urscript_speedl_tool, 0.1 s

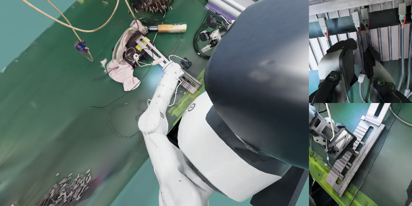R 258 716 466, -83 55 -13, 10 38 92, 120. L 154 914 337, 25 95 21, 65 0 -76, 8. Camera 940, -1 99 17, 100 1 0

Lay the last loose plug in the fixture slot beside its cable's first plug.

speedl(in_tool([0.000, 0.000, 0.000, 0.00, 0.00, 0.00]), a=5) # right
rq_move(0) # right
speedl(in_tool([0.019, 0.004, -0.056, 0.00, 0.00, 0.00]), a=5) # left
rq_move(239) # left
